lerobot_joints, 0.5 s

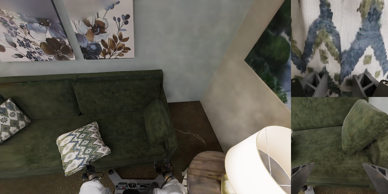R joints -146 -101 112 -138 3 22 41, 278 -198 273, 81 29 -51, 22 -96 -19, 87. L joints 110 -91 -113 -63 -103 -3 -39, 323 457 94, 82 55 -15, 12 8 99, 25. Camera -50 -40 1470, 65 -2 -76, 1 -100 3
{"right_j1.pos": -146.3, "right_j2.pos": -100.9, "right_j3.pos": 112.2, "right_j4.pos": -137.8, "right_j5.pos": 2.6, "right_j6.pos": 21.5, "right_j7.pos": 40.7, "right_grip.pos": 100, "left_j1.pos": 109.6, "left_j2.pos": -90.9, "left_j3.pos": -112.8, "left_j4.pos": -62.8, "left_j5.pos": -103.0, "left_j6.pos": -3.1, "left_j7.pos": -39.1, "left_grip.pos": 29}

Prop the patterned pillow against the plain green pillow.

{"right_j1.pos": -132.7, "right_j2.pos": -95.5, "right_j3.pos": 112.3, "right_j4.pos": -133.4, "right_j5.pos": 11.0, "right_j6.pos": 40.2, "right_j7.pos": 42.7, "right_grip.pos": 100, "left_j1.pos": 117.8, "left_j2.pos": -93.5, "left_j3.pos": -111.4, "left_j4.pos": -80.6, "left_j5.pos": -102.2, "left_j6.pos": -2.8, "left_j7.pos": -34.6, "left_grip.pos": 0}
